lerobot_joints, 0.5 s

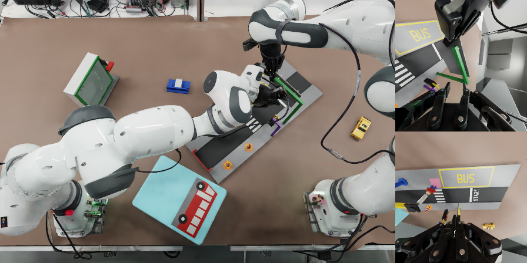R joints 18 25 12 -96 -6 91 -6, 464 -290 197, -42 -28 -86, 61 -79 -4, 4. L joints -84 47 19 -77 -92 162 -4, 338 -296 236, 13 -81 -58, 9 -57 82, 34. Camera -80 21 1045, 34 1 -94, 0 -100 -1
{"right_j1.pos": 17.8, "right_j2.pos": 25.2, "right_j3.pos": 11.6, "right_j4.pos": -95.7, "right_j5.pos": -6.5, "right_j6.pos": 91.3, "right_j7.pos": -5.8, "right_grip.pos": 5, "left_j1.pos": -83.6, "left_j2.pos": 46.6, "left_j3.pos": 19.3, "left_j4.pos": -77.3, "left_j5.pos": -92.0, "left_j6.pos": 162.5, "left_j7.pos": -4.4, "left_grip.pos": 40}

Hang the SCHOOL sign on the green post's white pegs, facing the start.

{"right_j1.pos": 18.0, "right_j2.pos": 25.0, "right_j3.pos": 11.3, "right_j4.pos": -95.8, "right_j5.pos": -6.5, "right_j6.pos": 91.3, "right_j7.pos": -5.9, "right_grip.pos": 22, "left_j1.pos": -83.6, "left_j2.pos": 46.6, "left_j3.pos": 19.3, "left_j4.pos": -77.3, "left_j5.pos": -92.0, "left_j6.pos": 162.5, "left_j7.pos": -4.4, "left_grip.pos": 41}
